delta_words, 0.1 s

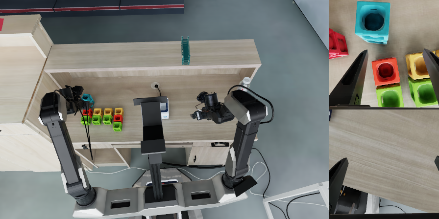R 173 968 536, -23 82 52, 95 6 32, 106. L -486 1002 627, 10 77 63, 99 0 -15, 64. Camera 1108, -2 87 50, 100 2 0

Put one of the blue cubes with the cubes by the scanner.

L left 13 up 3 away 9 tipaway 0 open 1
